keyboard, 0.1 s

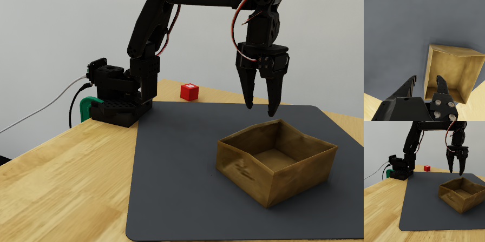R 126 176 444, 3 100 -1, 64 -3 -77, 33. Camera 263, 2 43 90, 100 -6 0

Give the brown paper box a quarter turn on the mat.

> a1 s3 e1 x1
